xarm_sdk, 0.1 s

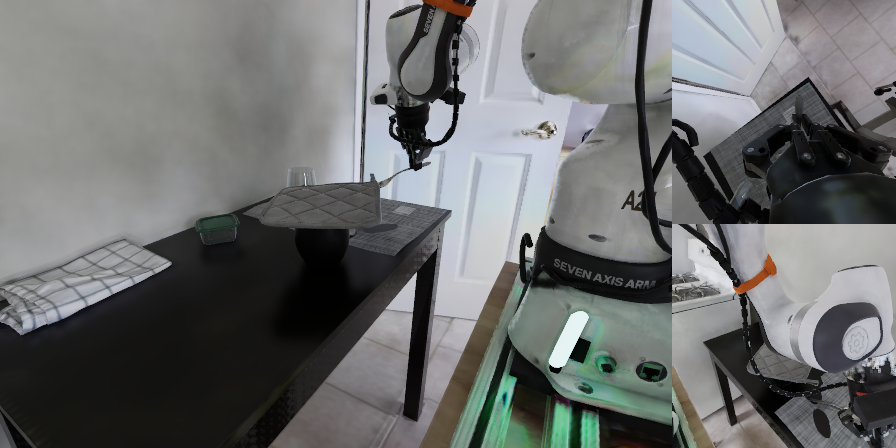R 374 -410 134, 2 -38 -93, -80 55 -24, 11. Camera 43 452 334, 51 -77 -37, -83 -55 0
arm.set_servo_cartesian([373.6, -410.0, 134.4, -165.7, -17.1, -128.5])
arm.set_gripper_position(115)

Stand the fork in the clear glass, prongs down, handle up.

arm.set_servo_cartesian([430.4, -386.7, 187.9, -162.2, -32.0, -124.8])
arm.set_gripper_position(1)
